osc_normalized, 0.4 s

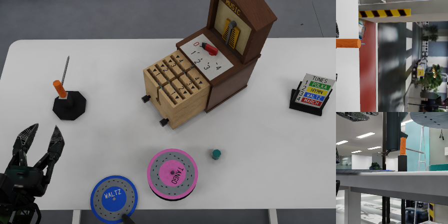R 239 116 1, 76 65 0, 0 0 -100, 21. L 432 300 170, 98 -10 -15, -10 -100 -1, 45. Camera 139 -4 858, 44 1 -90, 0 -100 -1

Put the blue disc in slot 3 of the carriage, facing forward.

[0.001, -0.001, -0.004, 0.001, 0.013, -0.012, 1.00, 0.000, 0.000, 0.000, 0.000, 0.000, 0.000, 0.06]
